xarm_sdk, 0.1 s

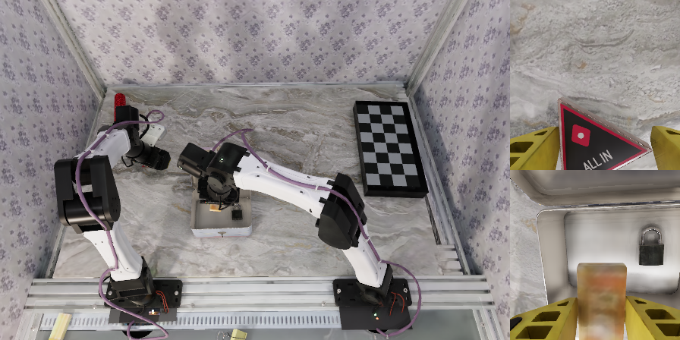R 216 109 137, 16 19 -97, 1 -98 -19, 29. L 396 323 48, 31 -13 -94, -35 -94 1, 58. Camera -175 0 952, 51 1 -86, 0 -100 -1
right.set_servo_cartesian([215.9, 108.7, 136.5, -168.9, -9.0, -1.3])
right.set_gripper_position(263)
left.set_servo_cartesian([396.4, 322.7, 48.4, 179.4, -19.6, -20.2])
left.set_gripper_position(530)

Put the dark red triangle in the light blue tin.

right.set_servo_cartesian([222.5, 124.7, 118.0, -168.4, -10.5, -1.6])
right.set_gripper_position(195)
left.set_gripper_position(476)
